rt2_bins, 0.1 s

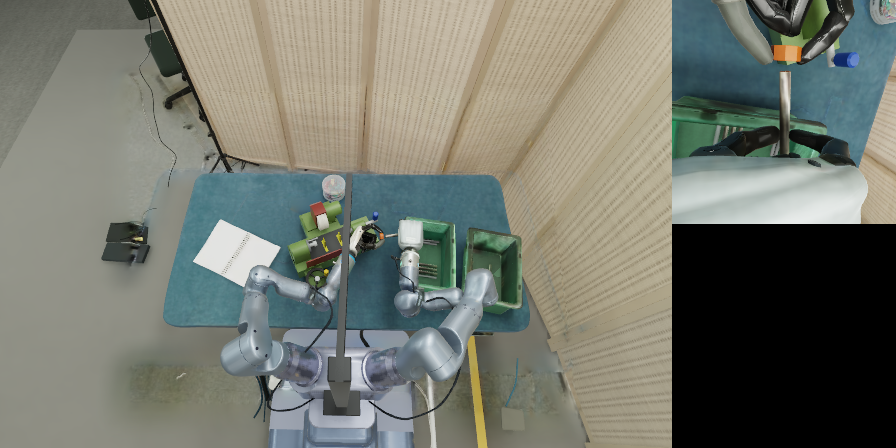R 454 -201 231, 33 5 -94, 93 15 34, 9, tips 1 107 99, -20 120 129, -26 79 87, -42 75 79, -59 69 78. L 441 -129 235, 16 -99 0, 99 16 0, 22, tips 2 93 114, 21 118 144, 30 69 105, 44 68 91, 58 62 77. Camera -152 -7 1407, 48 3 -88, 3 -100 -2

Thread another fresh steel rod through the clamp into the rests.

0 128 129 128 128 128 128 255 128 128 128 128 128 128 128 128 128 128 128 128 128 128 128 128 128 128 128 128 128 255 128 128 128 128 128 128 128 128 128 128 128 128 128 128 128
